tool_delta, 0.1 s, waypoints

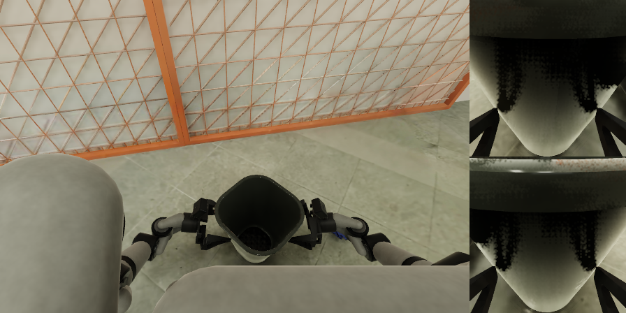R 154 663 329, -98 20 3, 3 0 100, 87. L -29 663 330, 98 20 2, 2 -1 -100, 88. Base. Camera 798, -1 73 68, 100 1 0

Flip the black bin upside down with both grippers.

R515500501503502499498 L513501500499503501497 B500500500
